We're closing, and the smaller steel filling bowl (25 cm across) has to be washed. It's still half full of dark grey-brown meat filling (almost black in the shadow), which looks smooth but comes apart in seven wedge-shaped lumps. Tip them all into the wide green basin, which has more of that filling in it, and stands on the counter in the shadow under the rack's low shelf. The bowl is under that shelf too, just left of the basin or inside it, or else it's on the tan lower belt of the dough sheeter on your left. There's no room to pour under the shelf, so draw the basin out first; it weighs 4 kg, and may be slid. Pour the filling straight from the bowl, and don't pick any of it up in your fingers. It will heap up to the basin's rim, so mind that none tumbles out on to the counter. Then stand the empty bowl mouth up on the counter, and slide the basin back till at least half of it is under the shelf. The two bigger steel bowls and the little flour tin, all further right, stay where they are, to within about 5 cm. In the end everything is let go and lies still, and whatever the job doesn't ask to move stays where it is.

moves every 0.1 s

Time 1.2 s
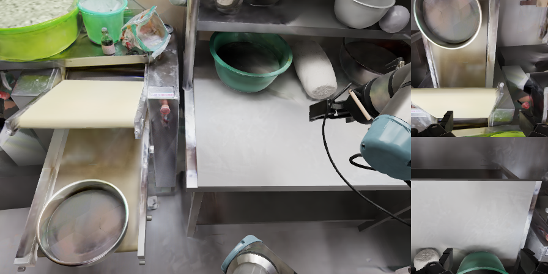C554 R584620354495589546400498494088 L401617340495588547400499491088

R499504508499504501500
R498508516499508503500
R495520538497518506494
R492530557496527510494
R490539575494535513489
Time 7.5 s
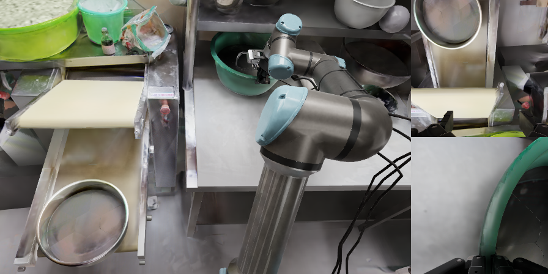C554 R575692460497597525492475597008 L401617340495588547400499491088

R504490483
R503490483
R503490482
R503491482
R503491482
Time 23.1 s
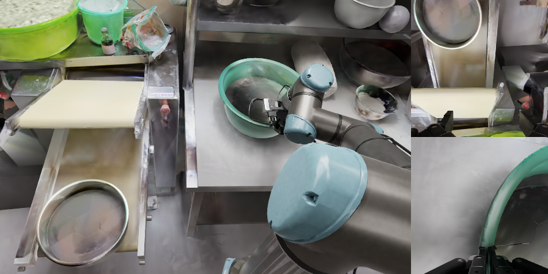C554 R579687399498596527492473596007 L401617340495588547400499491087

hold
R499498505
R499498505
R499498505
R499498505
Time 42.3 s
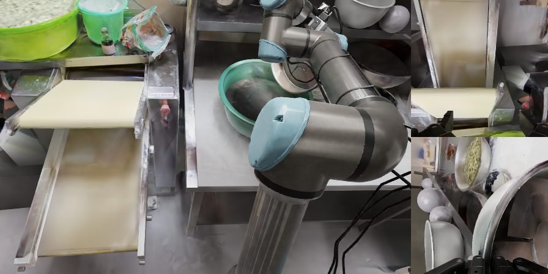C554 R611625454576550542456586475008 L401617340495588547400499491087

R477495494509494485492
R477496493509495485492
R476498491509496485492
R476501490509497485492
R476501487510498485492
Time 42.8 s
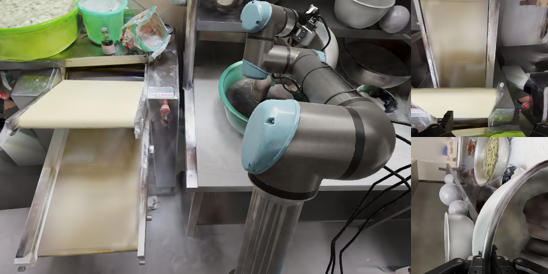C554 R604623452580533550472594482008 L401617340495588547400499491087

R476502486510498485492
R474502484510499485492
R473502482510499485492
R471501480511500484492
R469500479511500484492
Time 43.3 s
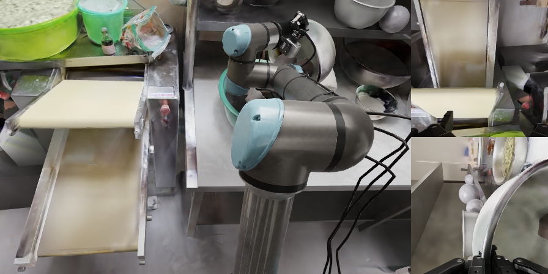C554 R596622448584514553488599492008 L401617340495588547400499491087

R470500480510500484492
R471499481510500485492
R476500485508500488492
R481501488506500491492
R487502493503500494492
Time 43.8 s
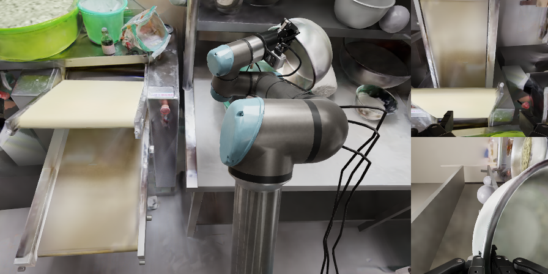C554 R588620442584497553502600502008 L401617340495588547400499491087

R492503496501500496492
R495503499
R497504500
R498504501
R498504502
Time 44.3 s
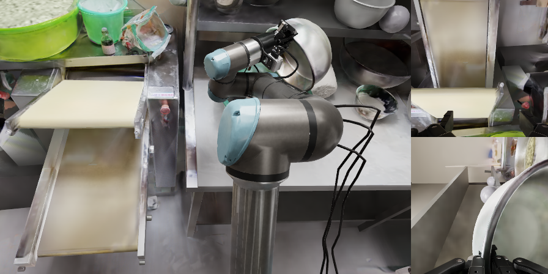C554 R587620441584494553505600503008 L401617340495588547400499491087

R499503502
R499502502
hold
hold
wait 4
R505496502499500503492
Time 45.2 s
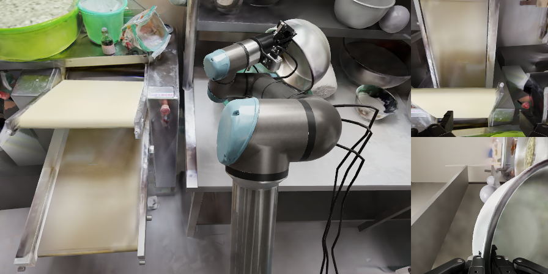C554 R586621442584495554505600502008 L401617340495588547400499491087

R510493505498500505492
R522482512494501511492
R534474519490502517492
R544467523486503522492
R550464525484504526492
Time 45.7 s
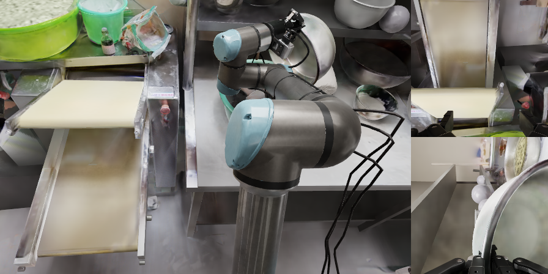C554 R593616447584509553492600495008 L401617340495588547400499491087

R554468518482506529492
R556473511482507532492
R557483498482510535492
R558492487482512537492
R557504473481515539492
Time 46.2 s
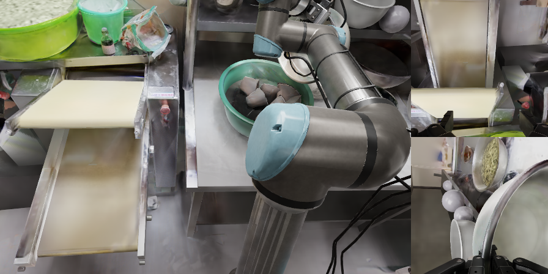C554 R610609451578545543460589480008 L401617340495588547400499491087

R557513462481518541492
R557521454482519541492
R558527450483520541492
R561532449485520540492
R564536450487519539492
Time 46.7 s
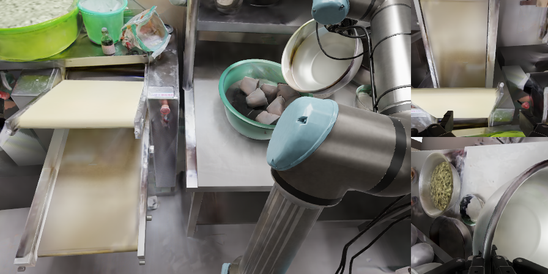C554 R627616438557580519423560478008 L401617340495588547400499491087

R570541452490518538492
R574547455492517537492
R580551457494516535492
R583554459495515533492
R586557460496515532492
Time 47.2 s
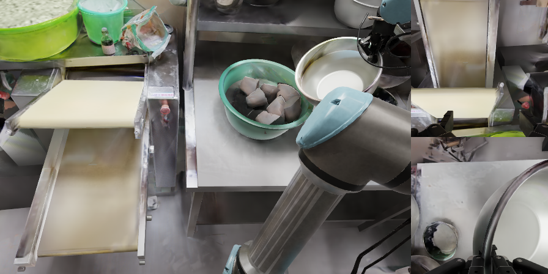C554 R649631424524597505404525490008 L401617340495588547400499491087

R588558461497515532492
R588559462498515532492
R588560462498515531492
R582564464498514529492
R576568466499513527492
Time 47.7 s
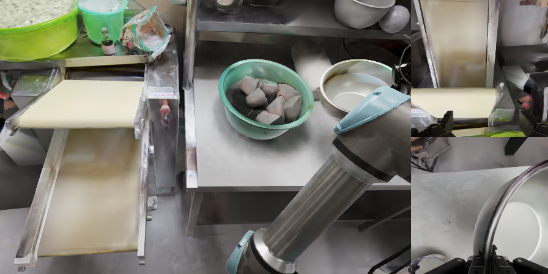C554 R674649412492600502400492505008 L401617340495588547400499491087

R562577471499511524492
R550585475500510520492
R535594480500508516492
R523602484500507513492
R514600487500505509492
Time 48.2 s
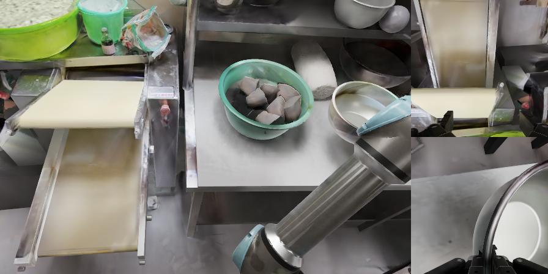C554 R688674404473596504405473515008 L401617340495588547400499491087

R507595490500504507492
R504578493500503505492
R502562495500502504492
R501546496
R500535497
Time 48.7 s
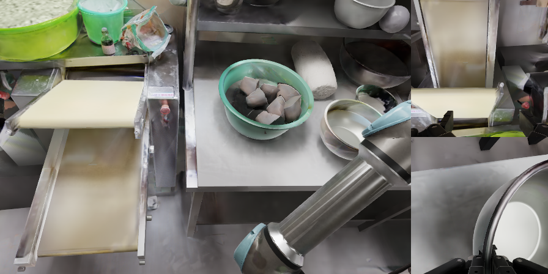C554 R689696402468595505407468517008 L401617340495588547400499491087

R500525498500500501540
R500519499500500500540
R500512499500500500540
R500508499500500500540
R500505499500500500536
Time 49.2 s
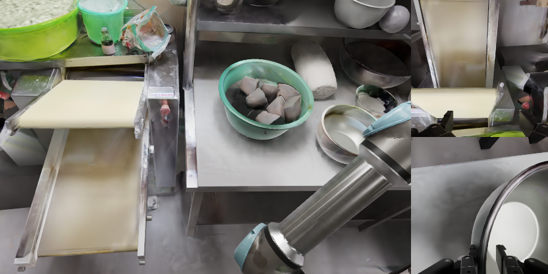C554 R689701402468595505407467518038 L401617340495588547400499491087

R500504499500500500520
R501503499
R501502499
hold
hold
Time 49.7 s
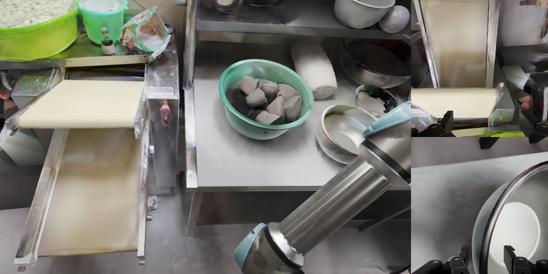C554 R690702402468595505407467518050 L401617340495588547400499491087

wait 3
R501495500
R503491500
R507477499
R512465499
R511453497502500499500
R509444495503500498500
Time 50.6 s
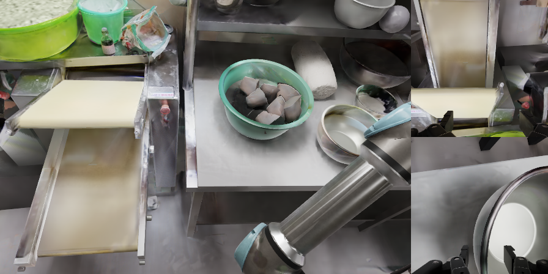C554 R692695401468594505407467517050 L401617340495588547400499491087

R492447490507500496500
R475452486510499494500
R449466479515499491500
R428477474520498489500
R412486470523498487495
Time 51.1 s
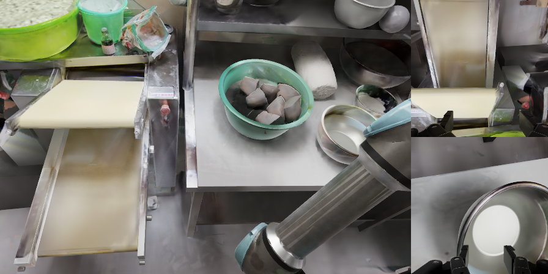C554 R683683397474595516405472513050 L401617340495588547400499491087

R401492468525498486495
R395496466526497485494
R392497465526497485490
R392499466526497485494
R391501467526497486500
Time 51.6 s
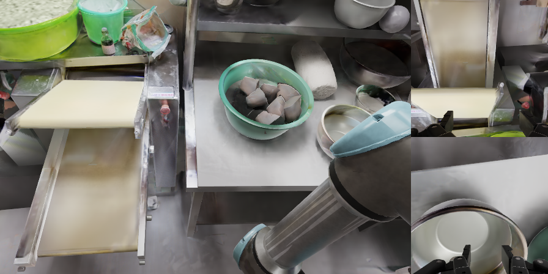C554 R652682388489591539401485505043 L401617340495588547400499491087

R393507471525497487494
R394513475524497489500
R397522481522496491495
R399530486520496493494
R402540494517495495491
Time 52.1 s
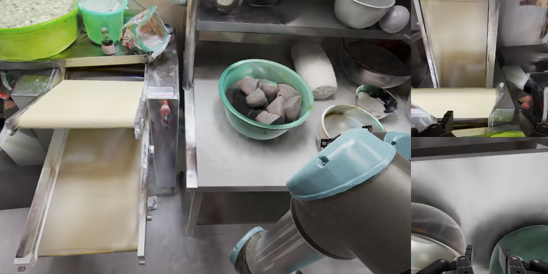C554 R621687383497580560400497500037 L401617340495588547400499491087

R404549499515495497492
R410554505513495499491
R415557510512495500492
R426554516510495500493
R436552520508496500495
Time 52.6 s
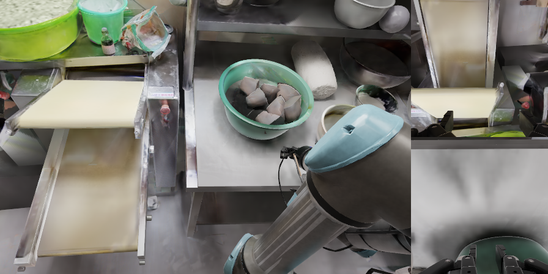C554 R596703386496572570400500495028 L401617340495588547400499491087

R451545526506497500500
R463541531504498500500
R475535536
R483531539
R489524534
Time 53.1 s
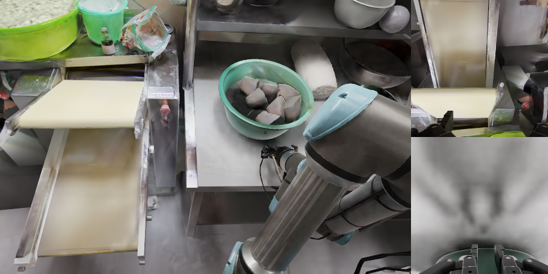C554 R585716396495569572400500492026 L401617340495588547400499491087

R492518528
R495511519
R497506512
R498503507
R499501504
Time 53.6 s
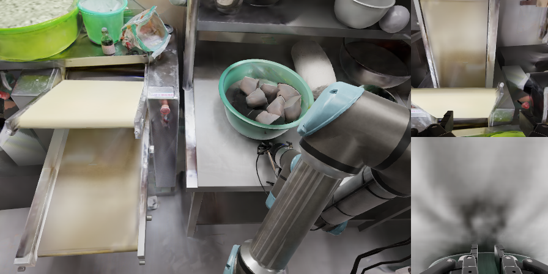C554 R584719401495569572400500492026 L401617340495588547400499491087

R499500502
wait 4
R500499501
R500499502
R499497504
R499496507
R499495508
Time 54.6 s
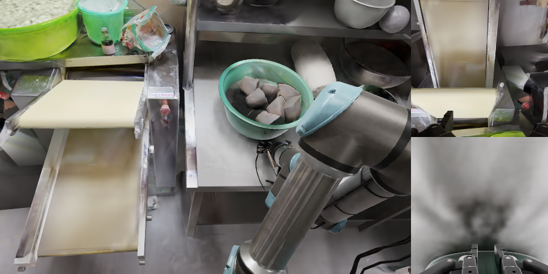C554 R584719403494569573400500492026 L401617340495588547400499491087

R499495510
R499495510
R499495510
R499495510
R499494510
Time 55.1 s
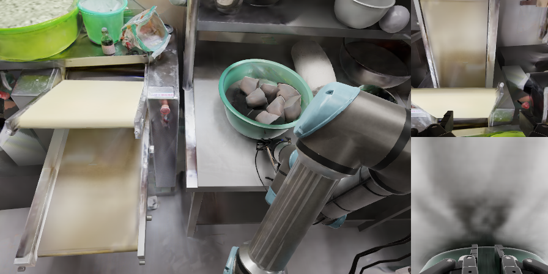C554 R583718405494569572400500492026 L401617340495588547400499491087

R499493512
R499493512
R499494512
R499494512
R499494512
